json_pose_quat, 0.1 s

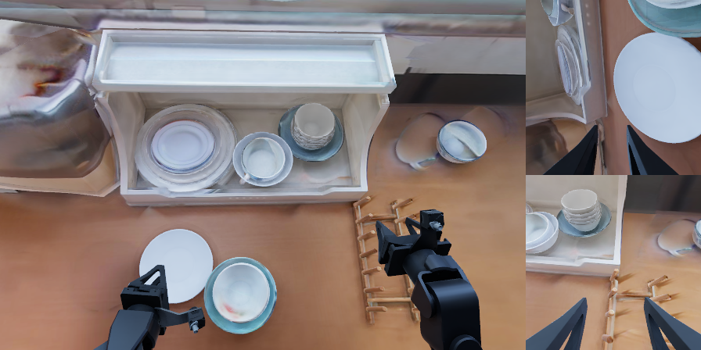R 443 -223 176, 82 5 -57, 7 -100 0, 57. L 378 232 110, 78 -11 -62, -61 6 -79, 28. Camera 306 69 782, 38 -7 -92, -5 -100 5
{"right": {"position": [0.443, -0.223, 0.176], "rotation": [0.014, -0.887, -0.032, -0.461], "gripper": 0.057}, "left": {"position": [0.378, 0.232, 0.110], "rotation": [0.283, -0.599, 0.670, -0.335], "gripper": 0.028}}

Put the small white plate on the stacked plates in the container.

{"right": {"position": [0.440, -0.227, 0.177], "rotation": [0.014, -0.886, -0.032, -0.462], "gripper": 0.058}, "left": {"position": [0.335, 0.238, 0.099], "rotation": [0.288, -0.584, 0.678, -0.341], "gripper": 0.034}}
